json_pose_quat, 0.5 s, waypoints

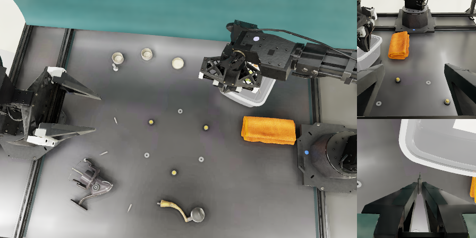R 152 -120 116, 1 0 -100, -19 -98 -1, 3. L -3 174 286, 0 -99 -11, -100 0 1, 61. Camera -118 -21 722, 26 4 -96, 10 -99 -1
{"right": {"position": [0.152, -0.120, 0.116], "rotation": [0.002, -0.996, 0.094, -0.004], "gripper": 0.003}, "left": {"position": [-0.003, 0.174, 0.286], "rotation": [0.474, 0.529, -0.526, 0.468], "gripper": 0.061}}

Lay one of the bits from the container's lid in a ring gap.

{"right": {"position": [0.040, -0.091, 0.052], "rotation": [-0.003, -0.999, 0.047, -0.001], "gripper": 0.000}}
